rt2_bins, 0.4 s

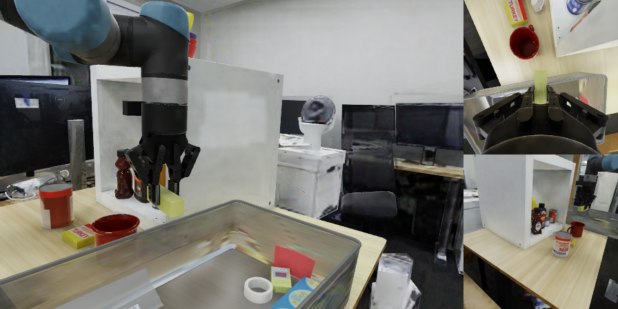R 470 -223 167, 0 1 -100, 96 -28 0, 24. Camera 140 -600 330, 80 57 -18, 58 -81 4

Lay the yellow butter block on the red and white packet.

0 121 211 122 128 128 120 255
